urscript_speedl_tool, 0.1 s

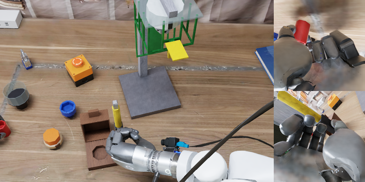R -59 762 442, -29 18 94, 96 6 28, 17, tips -44 -146 236, -46 -177 238, -11 -127 172, 11 -127 167, 23 -134 139. L -439 866 514, 48 86 16, -31 0 95, 31, tips -73 144 220, -73 188 221, -32 148 127, -13 150 125, 2 166 111. Camera 892, -2 80 61, 100 2 0

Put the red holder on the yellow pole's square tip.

speedl(in_tool([0.000, 0.000, 0.000, 0.00, 0.00, 0.00]), a=5) # right
rq_move(255) # right
set_thumb([0.000, 0.000, 0.000]) # right
set_index([0.000, 0.000, 0.000]) # right
set_middle([0.000, 0.000, 0.000]) # right
set_ring([0.000, 0.000, 0.000]) # right
set_little([0.000, 0.000, 0.000]) # right
speedl(in_tool([-0.009, 0.004, -0.020, -0.03, -0.01, 0.02]), a=5) # left
rq_move(223) # left
set_thumb([0.000, 0.000, 0.000]) # left
set_index([0.000, 0.000, 0.000]) # left
set_middle([0.000, 0.000, 0.000]) # left
set_ring([0.000, 0.000, 0.000]) # left
set_little([0.000, 0.000, 0.000]) # left
